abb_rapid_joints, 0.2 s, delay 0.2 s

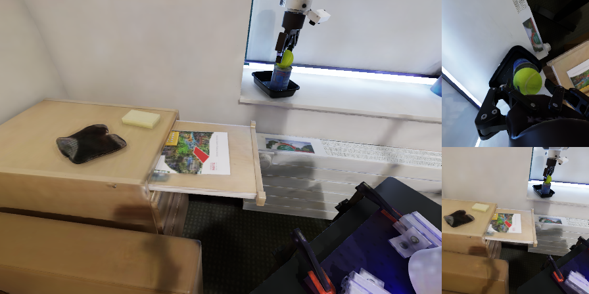R joints -20 50 -7 -68 7 118 -50, 692 -314 179, 0 1 -100, -34 94 1, 90. Camera 137 358 407, 63 -45 -64, -54 -84 6
MoveAbsJ [-20.1,49.5,-6.9,-68.5,7.0,117.7,-49.9], vmax, fine, tool0;
g_MoveTo 89.6;

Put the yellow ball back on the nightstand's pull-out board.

MoveAbsJ [-19.8,48.7,-7.0,-69.9,6.9,118.2,-49.9], vmax, fine, tool0;
